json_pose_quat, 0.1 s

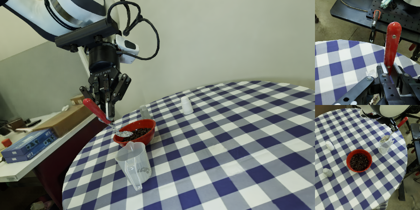R 397 -40 209, -63 -21 -75, -34 94 2, 14. Camera 127 -376 326, 77 56 -31, 47 -83 -31
{"arm": {"position": [0.397, -0.040, 0.209], "rotation": [0.352, 0.165, -0.920, 0.053], "gripper": 0.014}}

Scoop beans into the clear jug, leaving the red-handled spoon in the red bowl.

{"arm": {"position": [0.417, -0.015, 0.196], "rotation": [0.291, 0.158, -0.942, 0.048], "gripper": 0.000}}
